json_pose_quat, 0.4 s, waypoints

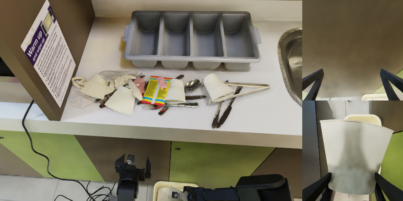R 279 -9 351, 11 35 -93, 99 -4 10, 60. L 368 219 643, 93 -4 -36, -4 -100 0, 99. Camera -15 80 1650, 56 8 -83, 9 -100 -4
{"right": {"position": [0.279, -0.009, 0.351], "rotation": [0.090, -0.702, -0.688, -0.164], "gripper": 0.060}, "left": {"position": [0.368, 0.219, 0.643], "rotation": [0.013, 0.826, -0.014, 0.563], "gripper": 0.099}}

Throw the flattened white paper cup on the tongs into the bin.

{"right": {"position": [0.319, 0.026, 0.253], "rotation": [0.072, -0.710, -0.681, -0.164], "gripper": 0.055}}
